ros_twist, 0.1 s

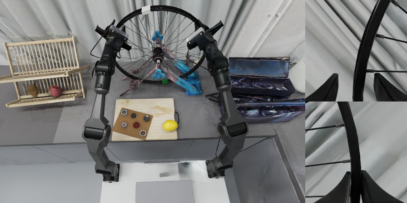R 517 -168 475, 96 21 16, 2 -69 72, 11. L 527 185 472, 96 -20 18, -4 -77 -64, 42. Camera -125 47 904, 51 0 -86, -3 -100 -2

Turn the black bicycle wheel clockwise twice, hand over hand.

right_twist: {linear: {x: 0.000, y: 0.000, z: 0.000}, angular: {x: 0.00, y: 0.00, z: 0.00}}
right_gripper: {position: 0.000}
left_twist: {linear: {x: -0.015, y: 0.006, z: 0.009}, angular: {x: -0.04, y: 0.01, z: -0.03}}
left_gripper: {position: 0.042}
